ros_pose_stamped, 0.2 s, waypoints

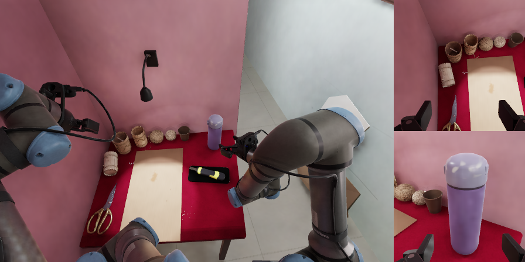R 567 -152 138, 76 53 -37, 57 -82 0, 87. L 372 363 434, 49 2 -87, 1 -100 -2, 88. Camera -88 -32 937, 67 3 -74, 1 -100 -3
right_pose: {position: {x: 0.5670, y: -0.1519, z: 0.1379}, orientation: {x: -0.791, y: -0.249, z: -0.533, w: 0.169}}
right_gripper: {position: 0.0871}
left_pose: {position: {x: 0.3721, y: 0.3632, z: 0.4342}, orientation: {x: -0.968, y: -0.002, z: -0.251, w: 0.009}}
left_gripper: {position: 0.0876}

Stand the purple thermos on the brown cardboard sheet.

right_pose: {position: {x: 0.5887, y: -0.1359, z: 0.1319}, orientation: {x: -0.791, y: -0.249, z: -0.533, w: 0.169}}
